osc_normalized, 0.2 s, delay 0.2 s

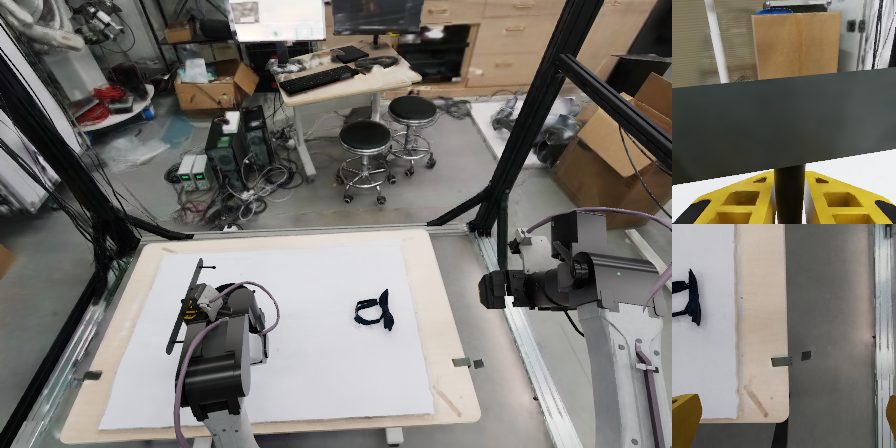R 277 -275 330, 46 1 -89, -2 -100 -2, 94. L 363 431 160, 24 97 -2, 97 -24 -4, 11. Camera -41 56 894, 67 0 -74, -3 -100 -3

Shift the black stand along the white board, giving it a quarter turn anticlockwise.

[0.000, 0.000, 0.000, 0.000, 0.000, 0.000, -1.00, 0.002, 0.001, -0.003, 0.000, -0.002, -0.001, 1.00]
